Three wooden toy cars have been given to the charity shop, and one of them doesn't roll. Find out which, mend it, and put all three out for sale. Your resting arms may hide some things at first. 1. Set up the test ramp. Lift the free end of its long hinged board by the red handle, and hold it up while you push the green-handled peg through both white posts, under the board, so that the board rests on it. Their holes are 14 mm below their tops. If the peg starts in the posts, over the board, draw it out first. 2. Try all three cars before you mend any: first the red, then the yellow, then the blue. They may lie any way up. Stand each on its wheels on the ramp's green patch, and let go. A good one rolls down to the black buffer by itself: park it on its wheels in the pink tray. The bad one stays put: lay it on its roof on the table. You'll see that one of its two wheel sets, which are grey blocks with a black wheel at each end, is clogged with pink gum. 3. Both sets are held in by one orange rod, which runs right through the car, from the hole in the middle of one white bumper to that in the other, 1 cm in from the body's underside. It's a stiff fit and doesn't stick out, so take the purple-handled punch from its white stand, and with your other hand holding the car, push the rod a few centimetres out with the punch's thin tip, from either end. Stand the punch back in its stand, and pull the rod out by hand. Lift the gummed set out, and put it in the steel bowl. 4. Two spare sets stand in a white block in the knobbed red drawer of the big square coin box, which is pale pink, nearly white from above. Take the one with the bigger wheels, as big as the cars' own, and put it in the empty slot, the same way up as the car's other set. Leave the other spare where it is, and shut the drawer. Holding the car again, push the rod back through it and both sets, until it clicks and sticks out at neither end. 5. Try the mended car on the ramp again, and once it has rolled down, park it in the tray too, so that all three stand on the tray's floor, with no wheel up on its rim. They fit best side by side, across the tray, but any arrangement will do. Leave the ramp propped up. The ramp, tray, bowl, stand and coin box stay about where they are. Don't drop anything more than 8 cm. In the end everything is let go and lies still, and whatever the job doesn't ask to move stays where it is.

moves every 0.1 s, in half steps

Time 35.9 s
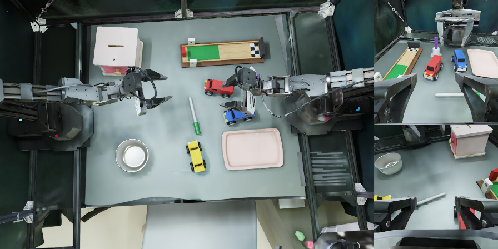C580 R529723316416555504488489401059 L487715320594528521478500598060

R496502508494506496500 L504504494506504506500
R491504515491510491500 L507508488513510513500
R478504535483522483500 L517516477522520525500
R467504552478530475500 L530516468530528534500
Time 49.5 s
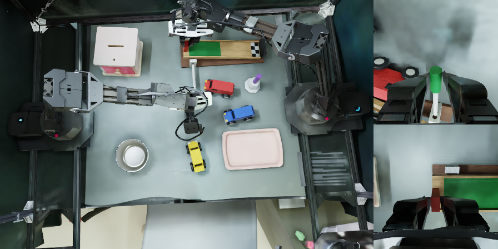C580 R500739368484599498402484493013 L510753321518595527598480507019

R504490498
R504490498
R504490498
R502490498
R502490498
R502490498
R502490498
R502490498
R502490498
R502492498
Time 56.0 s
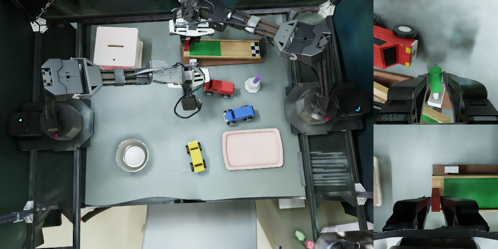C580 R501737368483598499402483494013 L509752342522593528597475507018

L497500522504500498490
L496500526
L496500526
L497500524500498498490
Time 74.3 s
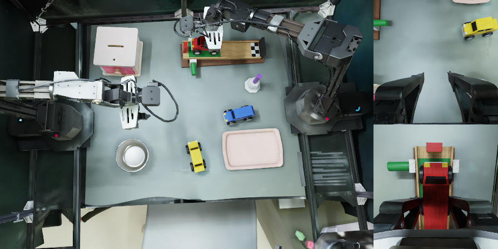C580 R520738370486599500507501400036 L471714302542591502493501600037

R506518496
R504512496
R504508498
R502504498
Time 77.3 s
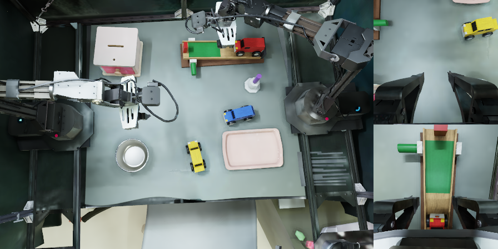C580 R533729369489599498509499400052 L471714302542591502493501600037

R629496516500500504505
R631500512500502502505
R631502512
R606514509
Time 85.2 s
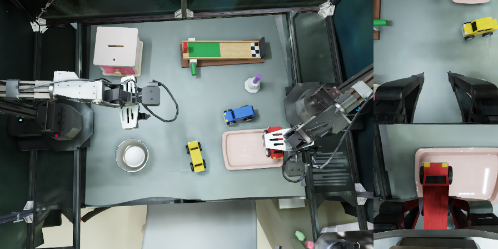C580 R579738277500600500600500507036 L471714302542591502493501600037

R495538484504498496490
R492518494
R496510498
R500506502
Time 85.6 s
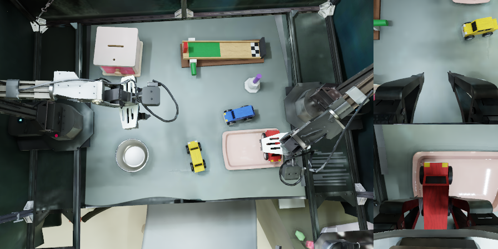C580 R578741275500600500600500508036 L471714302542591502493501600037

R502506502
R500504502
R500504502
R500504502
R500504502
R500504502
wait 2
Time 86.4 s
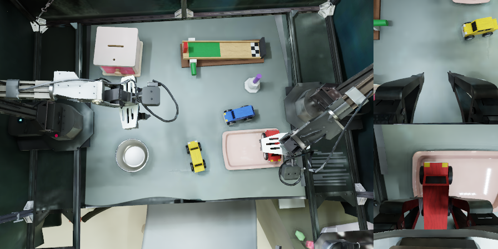C580 R578742275500600501600500507036 L471714302542591502493501600037

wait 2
R502512498498498498490
R504526494
R502532494
R500532498
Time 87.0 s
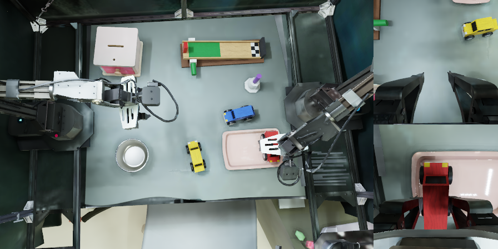C580 R578746275501600500600499507036 L471714302542591502493501600037

R500528498
R500522498
R500512498
R500506500
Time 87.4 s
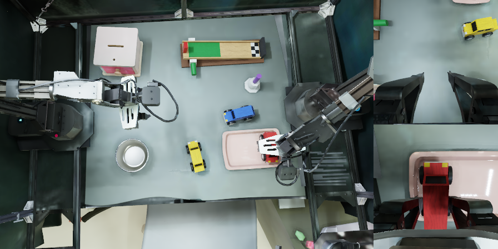C580 R578749275501600500600499507036 L471714302542591502493501600037

hold
hold
hold
R502500500498498500514
R502500500498498500510
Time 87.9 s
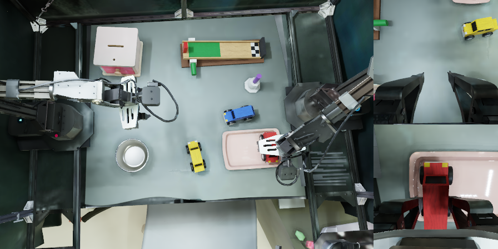C580 R578750275501600500600499508041 L471714302542591502493501600037

R502500500500500500509
hold
hold
hold
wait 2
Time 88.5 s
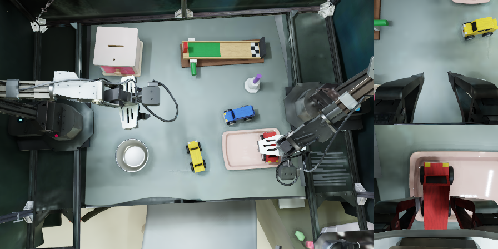C580 R579750275501600500600499508045 L471714302542591502493501600037

R500482500
R500468500
R486438495498496500500
R472418492498494502500
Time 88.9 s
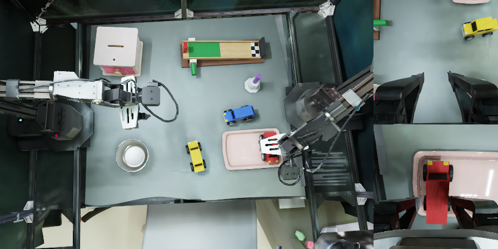C580 R578744275502600501599498510045 L471714302542591502493501600037

R429434488498492502500
R391460483498492502500
R367482482498494502506
R359488481498494502506
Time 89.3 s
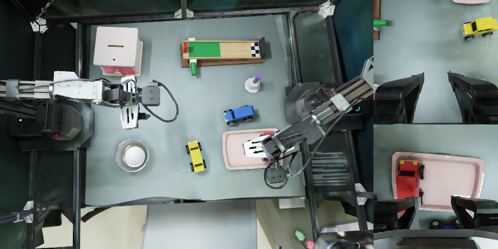C580 R561737272502600500599498516049 L471714302542591502493501600037

R359490479498494502506
R357490479498494502500
R357490479498494502500
R357490481498492502500
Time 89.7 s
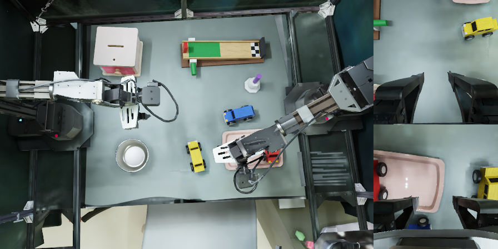C580 R537737269502600500598498521053 L471714302542591502493501600037

R357488481498492504505
R357486481498494504505
R381494485498496504505
R404506490
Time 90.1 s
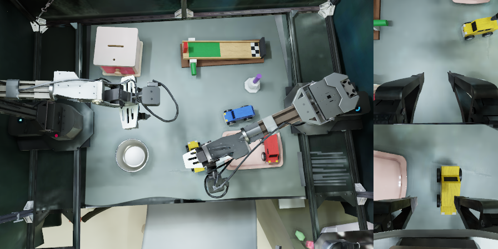C580 R516738265502600500597498524058 L471714302542591502493501600037

R442512496
R470512500
R484502501
R488492501
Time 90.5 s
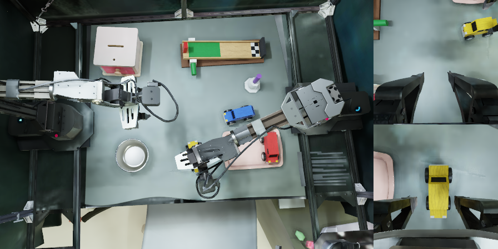C580 R511742265502600500597498525058 L471714302542591502493501600037

R490488501
R492486503
R492484501
R492484501
R492484501
R492484501
R492484501
R492486503
R492486501
R494486500
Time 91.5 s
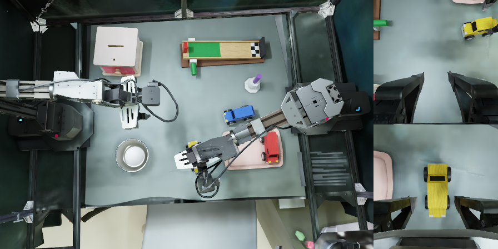C580 R511742265502600500597498525058 L471714302542591502493501600037

R496488500
R496490498
R496490498
R496490498
R498490500
R498490500
R498490500
R498490500
R498490500
R498490500
R498490500
R498492500
R498494500
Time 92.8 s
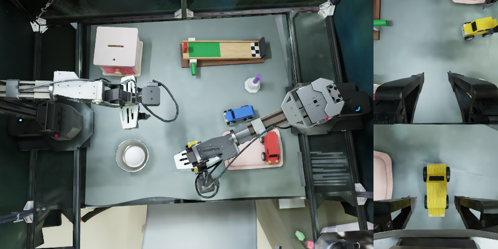C580 R510741265501600500597499525058 L471714302542591502493501600037

R498494500
R498494500
R498506500
R498518500
R500538500
R504556502
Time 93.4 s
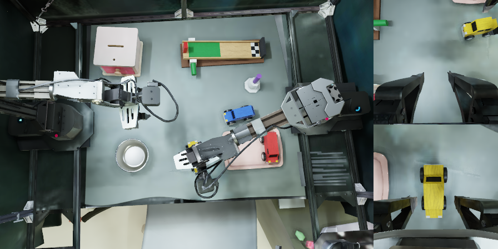C580 R509743265499600499597502525058 L471714302542591502493501600037

R506556502
R506548502
R508534504
R508526504
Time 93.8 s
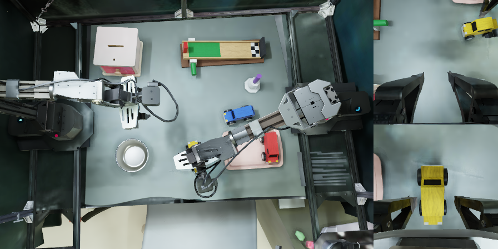C580 R509747264498600499597502525058 L471714302542591502493501600037

R510522505
R508520504
R508520504
R508520504
R508518504
R508518502
R508518504
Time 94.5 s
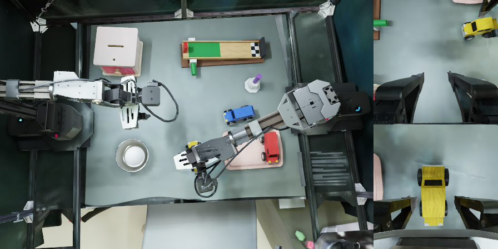C580 R509748265499600499597501525058 L471714302542591502493501600037

R506514502
R506512502
R506512502
R506512502
R506512502
R504508502
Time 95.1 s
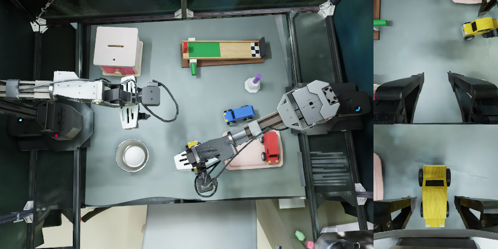C580 R510749265500600499597500525058 L471714302542591502493501600037

R502504500
hold
hold
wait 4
R500502500500500500460
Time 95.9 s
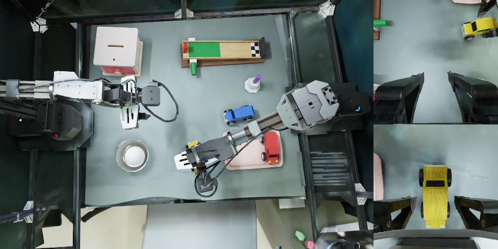C580 R510750265500600499597500525052 L471714302542591502493501600037

R500502500500500500460
R500502500500500500460
R500500500500500500465
R500500500500500500465
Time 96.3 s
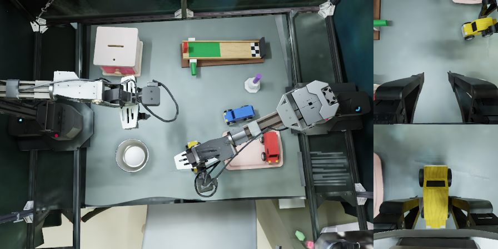C580 R510750265500600499597500525036 L471714302542591502493501600037

R500500500500500500465
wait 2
R500484500
R502468500
R506432506500504500490
R505398512498508502490
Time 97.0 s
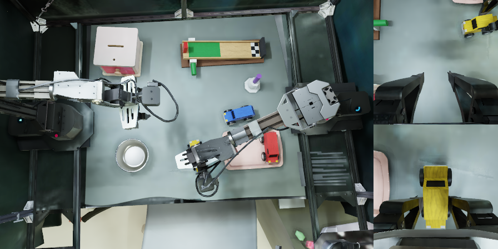C580 R512747266504600501597496524036 L471714302542591502493501600037

R521394549498526504490
R537410584498540502490
R547434613498552500490
R550448625498558500490
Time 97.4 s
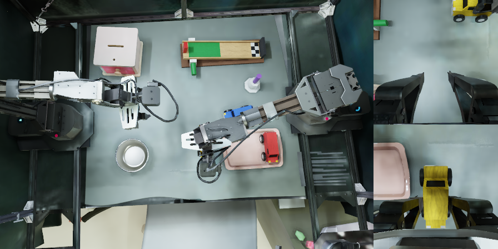C580 R518734280505600499600495500036 L471714302542591502493501600037

R546458627498560502490
R540462623498560502490
R533466618498562504490
R529470616498562504490
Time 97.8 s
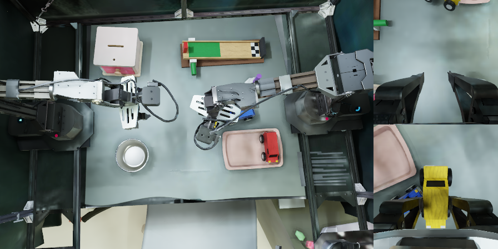C580 R525729302504600497593495463036 L471714302542591502493501600037

R521474614498560506490
R517478611498560506490
R509480613498562506490
R505482613498562506490
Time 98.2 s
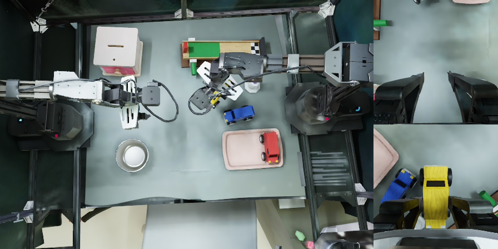C580 R528727322501600495573495431036 L471714302542591502493501600037

R497484616499562508490
R491486618499562508490
R478488623499560510490
R474494627499560510490
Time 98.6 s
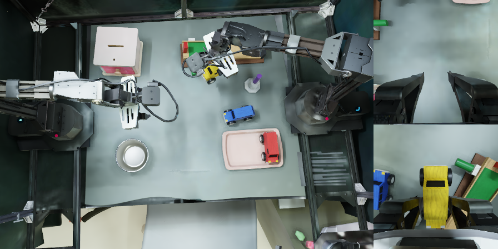C580 R527726343496600495542497409036 L471714302542591502493501600037

R466496632499560510490
R459498636501558512490
R463512614501544510490
R466520590503530510490
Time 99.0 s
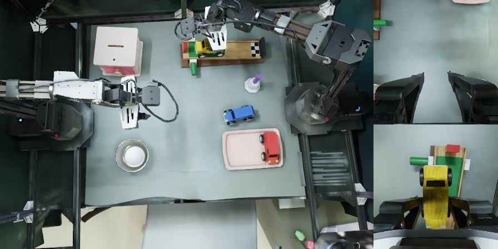C580 R522728364490599497512498401036 L471714302542591502493501600037

R477526549502516506490
R485522523502506504490
R490510507
R492500505
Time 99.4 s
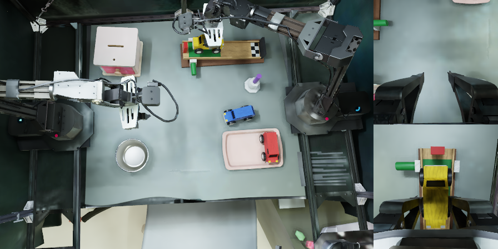C580 R520732369489599498508499400036 L471714302542591502493501600037

R496498504
R496496502
R496496502
R496496502
R496496502
R496496502
R498496502
R498496502
R498496502
R498496502
R498496502
hold
R498496502
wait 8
R500508500
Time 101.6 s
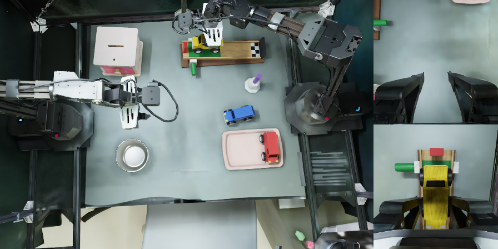C580 R519732369488599498508499400036 L471714302542591502493501600037

R498518498500500502490
R500528498
R506536496
R506536496
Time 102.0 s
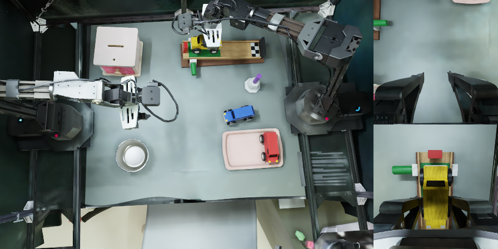C580 R518734369485599499507500400036 L471714302542591502493501600037

R508534497
R508532497
R508530497
R508526495
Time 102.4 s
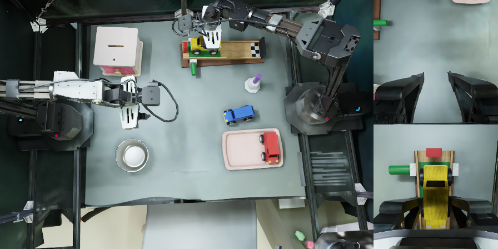C580 R518737370485599499507500400036 L471714302542591502493501600037

R506518494
R508516495
R508516495
R508516495
R508514495
R508514495
R506514494
R506514494
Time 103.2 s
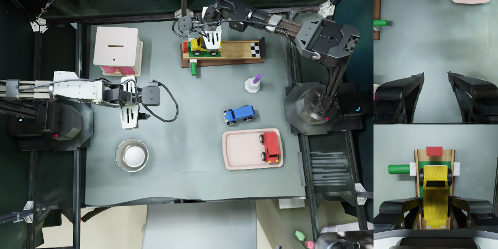C580 R519738369486599499507500400036 L471714302542591502493501600037

R504510496
R504510496
R504510496
R504508496
R504508496
R504508496
R504508496
R504508496
R504508496
R504508496
R504506496
R502504498
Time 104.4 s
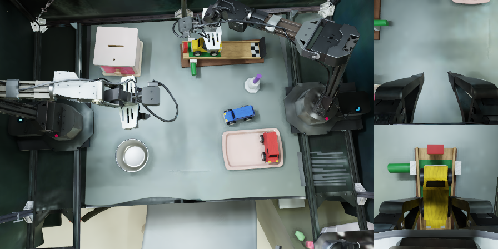C580 R519739369487599498507499400036 L471714302542591502493501600037

hold
hold
hold
hold
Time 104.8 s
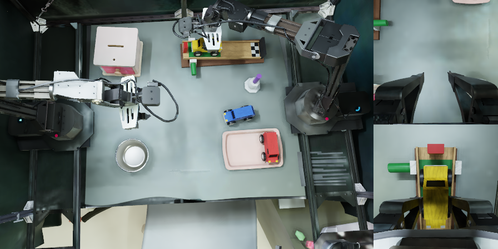C580 R519739369487599498507499400036 L471714302542591502493501600037

R500502500500500500517
R500502500500500500517
R500500500500500500515
hold
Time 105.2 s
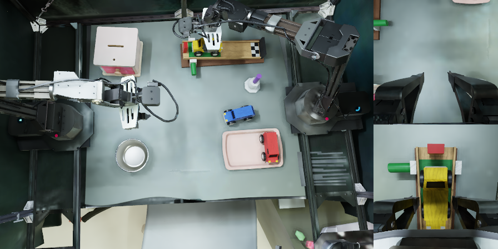C580 R519739369487599498507499400051 L471714302542591502493501600037

hold
hold
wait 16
R500500500500500500460 L502502494496500494500
R500500500500500500460 L505502488493502486500
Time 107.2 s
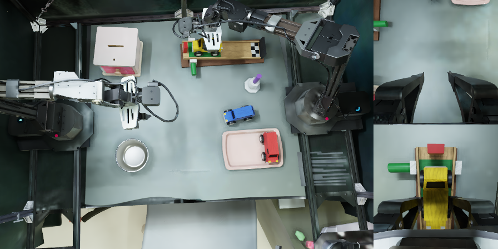C580 R519739369487599498507499400037 L471714301544590501493502600037

R500500500500500500462 L511502485490500467505
R500500500500500500465 L517502487489498453505
R500484500500500500465 L523502489488496443507
R500468500502498500465 L525502490488494441505
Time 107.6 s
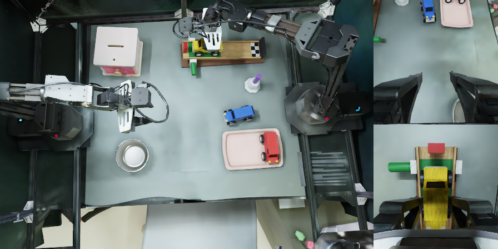C580 R520739369488599498507499400036 L475715297567574495495510599044

R497438492504498506490 L526504498494492439506
R491408483509498515490 L526506506502492440500
R479406455516502535490 L528506500506494438506
R473422426521504549490 L529506492506496438500
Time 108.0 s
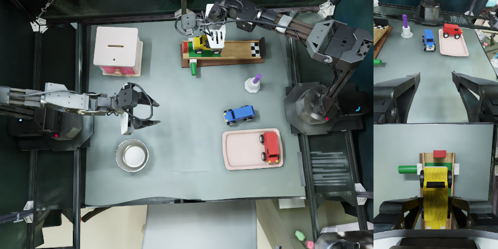C580 R519728365478597503506505400036 L480715298590544499495512599051

R472442406522502558490 L530510494508490442506
R472452400520502561490 L530516498509486444500
R476460404516502563490 L526514496515488453505
R476462404512500563490 L523512489521492459500
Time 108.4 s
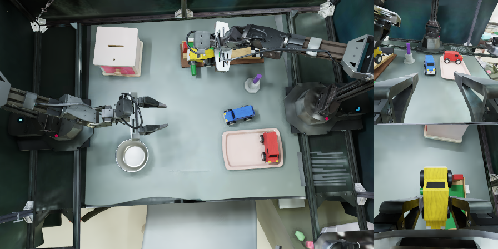C580 R515722349446583514500517401036 L487716297599512507492508599057

R478466402506498563490 L513508485518498471500
R476468398504496564490 L507506482513502481500
R476472396498494564490 L499508490508502493500
R477474392496490564490 L496508496
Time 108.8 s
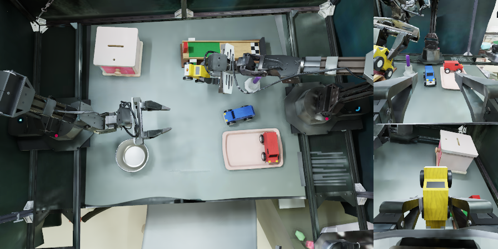C580 R511718332419557514496518402036 L489716294600500508492502600058

R479478388490488562490 L494508498
R479480384488488561490 L494508500
R479486380484484559490 L494508500
R480496378483482555490 L494508500
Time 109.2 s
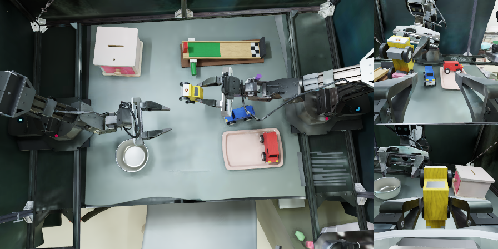C580 R507714312403525504498509400036 L489716294600500508492502600058

R483502391483482547490 L494508500
R486506399485482541490 L494508500
R491506427490486529490 L494508500
R495504448495488520490 L494506500
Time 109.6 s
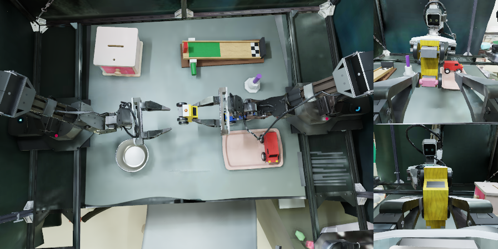C580 R504715297400503495506502400036 L489716294600500508492502600058

R498504472497494510490 L494508500
R499502486498496506490 L494506500
R501502488 L494508500
R501500488 L494506500
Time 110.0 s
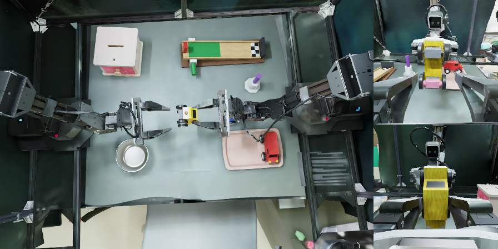C580 R504715296400500494506501400036 L489716294600500508492502600058

R503502490 L494508500
R501502490 L494506502
R501502490 L494506500
R501500490 L494506500
R501500490 L494506500
R501500490 L494506500
R501500490 L494506500
R501500490 L494506500
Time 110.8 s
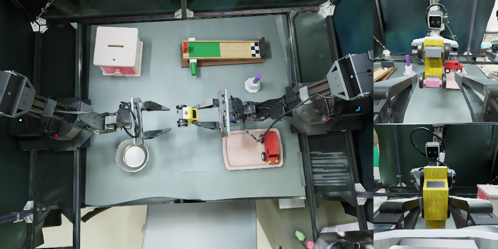C580 R504715296400499494506501400036 L489716294600500508492501600058

R503502490 L496504500
R501500490
R501502492
R502502492
R501500492
R501500492
R501500492
R502502492
R502502492
R501500492
R500500494
R502502494
R502502494
R500500494 L512500493502506498500
R500500494 L525500488506510498500
